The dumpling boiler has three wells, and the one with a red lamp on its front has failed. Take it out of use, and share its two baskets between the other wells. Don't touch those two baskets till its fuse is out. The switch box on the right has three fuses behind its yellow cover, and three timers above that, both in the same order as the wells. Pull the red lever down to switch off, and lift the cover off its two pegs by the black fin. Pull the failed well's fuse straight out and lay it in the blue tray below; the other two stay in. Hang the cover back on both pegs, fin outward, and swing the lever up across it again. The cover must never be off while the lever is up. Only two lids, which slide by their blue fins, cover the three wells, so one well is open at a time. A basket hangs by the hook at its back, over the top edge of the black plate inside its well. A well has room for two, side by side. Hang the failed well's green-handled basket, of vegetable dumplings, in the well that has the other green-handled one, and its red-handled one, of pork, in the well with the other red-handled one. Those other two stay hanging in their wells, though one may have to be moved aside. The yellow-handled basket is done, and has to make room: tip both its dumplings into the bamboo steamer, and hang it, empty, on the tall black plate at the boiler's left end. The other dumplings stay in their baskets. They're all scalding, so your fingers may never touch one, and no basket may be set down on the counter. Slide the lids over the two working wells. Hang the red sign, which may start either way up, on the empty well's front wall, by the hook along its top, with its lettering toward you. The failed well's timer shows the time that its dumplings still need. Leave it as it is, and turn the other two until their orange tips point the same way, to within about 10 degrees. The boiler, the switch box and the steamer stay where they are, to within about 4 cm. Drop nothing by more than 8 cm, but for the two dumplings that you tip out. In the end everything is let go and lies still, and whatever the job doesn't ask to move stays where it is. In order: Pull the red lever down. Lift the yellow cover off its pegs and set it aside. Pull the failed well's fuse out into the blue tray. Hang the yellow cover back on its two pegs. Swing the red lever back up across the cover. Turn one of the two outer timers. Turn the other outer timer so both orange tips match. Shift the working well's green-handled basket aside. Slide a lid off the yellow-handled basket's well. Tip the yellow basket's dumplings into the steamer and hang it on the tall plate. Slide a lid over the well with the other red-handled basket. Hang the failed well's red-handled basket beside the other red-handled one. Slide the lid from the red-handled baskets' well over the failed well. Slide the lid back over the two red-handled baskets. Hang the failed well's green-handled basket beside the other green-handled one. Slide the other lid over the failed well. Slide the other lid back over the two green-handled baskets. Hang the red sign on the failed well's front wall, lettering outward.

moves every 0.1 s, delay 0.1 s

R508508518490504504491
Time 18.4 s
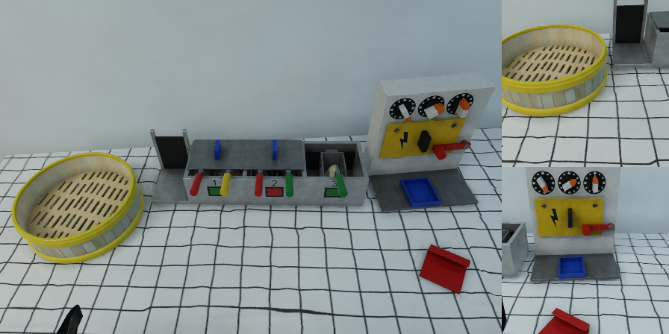C544 R580594300502513599600496498100 L431599297500527596600502499100

R516516536479508508491
R519517551480510511485
R519514558485510512488
R515516561492508513484
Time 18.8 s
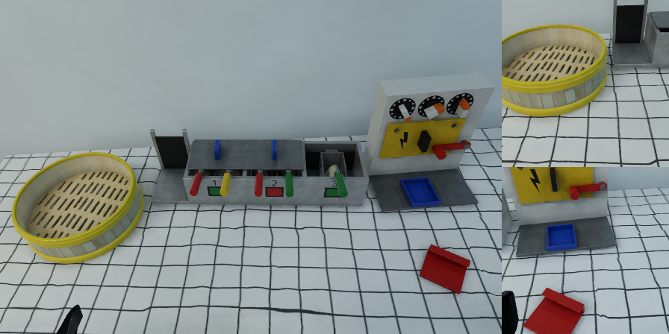C544 R583601311507537593600502491083 L431599297500527596600502499100

R511517563497505514489
R503517564502501516485
R497517565504498518489
R494517565507497520485
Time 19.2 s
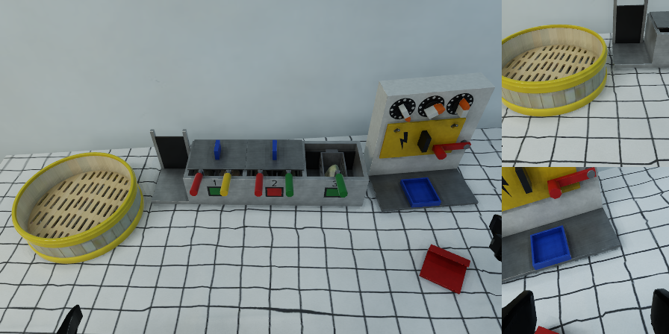C544 R587609332507545589597518484063 L431599297500527596600502499100

R492517565509496522489
R491517564511494524486
R490516564512493526490
R490514557513492525488
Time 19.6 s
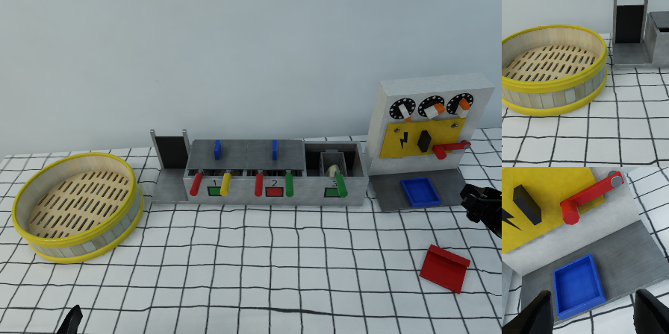C544 R584616353493539592589543489043 L431599297500527596600502499100

R491512551513492523492
R494508537510494518494
R496505527507495513500
R498502514504497507500
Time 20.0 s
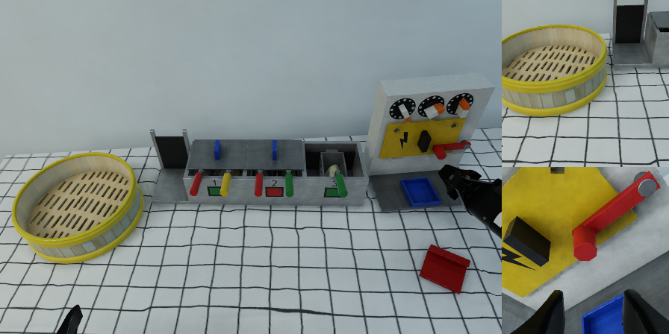C544 R581621369478525594576565501032 L431599297500527596600502499100

R500500507503498503500
R500500502
hold
hold
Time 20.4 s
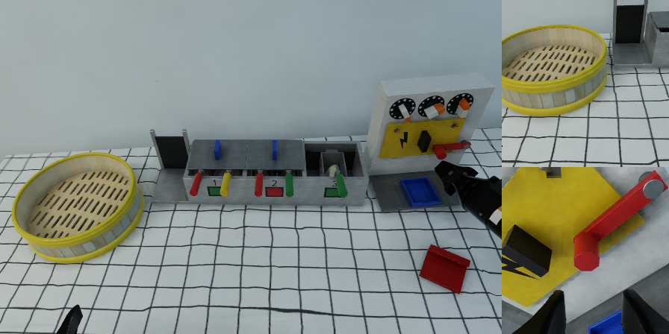C544 R581622371476521595573568503032 L431599297500527596600502499100

hold
hold
hold
hold
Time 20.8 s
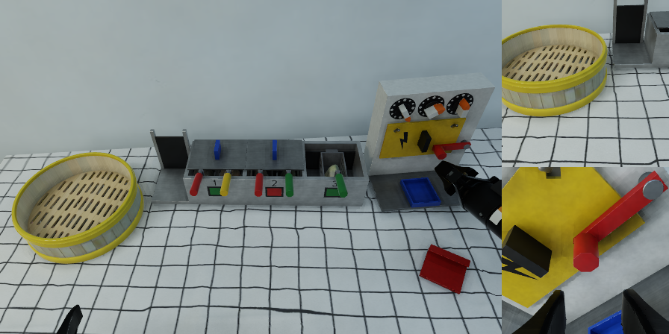C544 R581622371475521595573568504032 L431599297500527596600502499100

hold
R501497506501501500500
R502495512502501500500
R501495516
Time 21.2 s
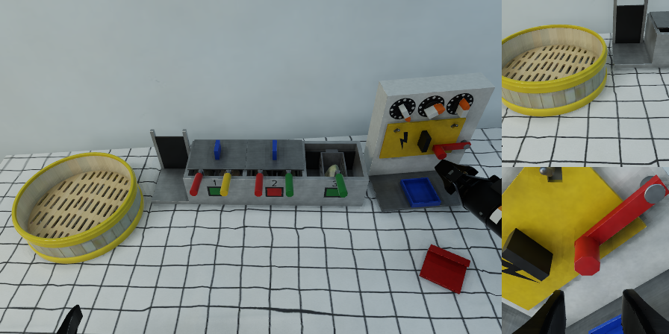C544 R581621372475519595573568505032 L431599296500527596600502499100

R499498516
R498501516499501502500
R498502516498501504500
R498507511497501499488
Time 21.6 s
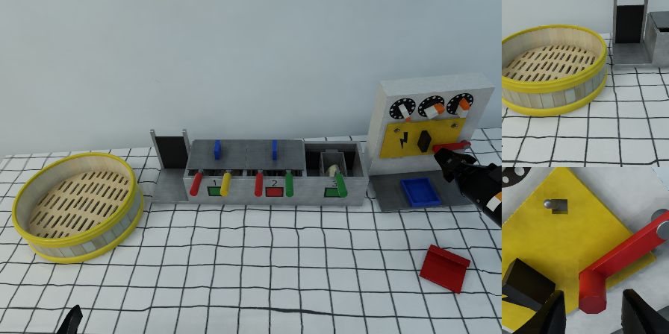C544 R582619378475517595573568507032 L431599296500527596600502499100

R499511506497500493488
R500515502497500488494
R502517501497500486500
R503519500496500486500
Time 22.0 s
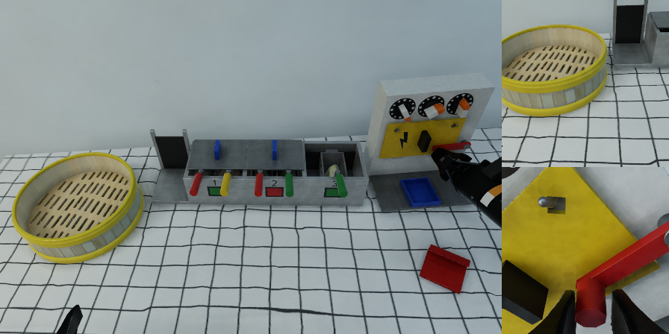C544 R581621380475519595578562508020 L431599296500527596600502499100

R506520500495500486500
R508520500495501486500
R510519500495501486500
R512518500495501486500
